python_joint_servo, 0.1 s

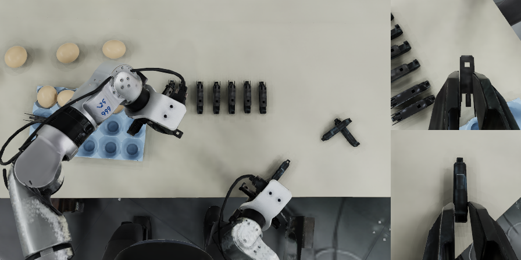R joints 17 -31 28 -44 47 13 -77, 182 -211 21, 63 -51 -58, -62 -79 2, 13. L joints -95 40 -85 36 -43 -4 -76, 287 0 92, -33 -56 -76, -87 49 2, 13. Camera 152 -2 864, 17 -6 -98, 0 -100 6
right.servo_j([0.289, -0.541, 0.496, -0.767, 0.822, 0.231, -1.348])
right.gripper.move(0.013)
left.servo_j([-1.650, 0.693, -1.490, 0.634, -0.743, -0.074, -1.325])
left.gripper.move(0.013)

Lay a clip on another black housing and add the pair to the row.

right.servo_j([0.288, -0.605, 0.499, -0.823, 0.838, 0.316, -1.229])
right.gripper.move(0.000)
left.gripper.move(0.000)
